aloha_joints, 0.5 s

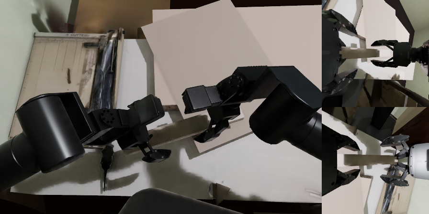R joints -48 -41 63 -116 7 43 76, 365 -42 117, -15 40 -91, 94 35 0, 45. L joints -27 48 -42 -137 41 68 -16, 342 30 134, 22 -61 -76, -94 -34 0, 82. Camera 145 35 838, 35 2 -94, 5 -100 0
[-0.467, 0.844, -0.725, -2.392, 0.723, 1.193, -0.282, 1.00, -0.837, -0.708, 1.099, -2.029, 0.118, 0.751, 1.328, 0.55]

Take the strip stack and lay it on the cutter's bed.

[-0.476, 0.815, -0.764, -2.359, 0.691, 1.179, -0.276, 1.00, -0.843, -0.699, 1.103, -2.024, 0.120, 0.757, 1.332, 0.37]
